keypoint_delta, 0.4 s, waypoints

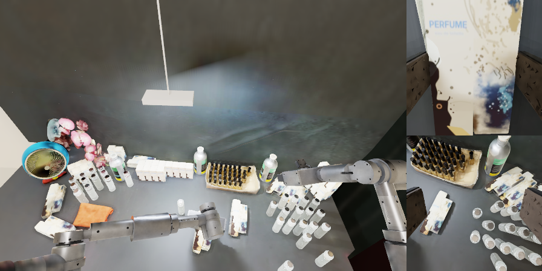R 331 579 434, -11 82 57, 98 0 19, 78. L 22 875 361, 0 99 17, 98 4 -21, 68. Base. Camera 912, 1 66 75, 100 -1 0

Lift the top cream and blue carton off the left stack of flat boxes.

R488484501505505489491505492 L501463501495500502504500499 B500500499
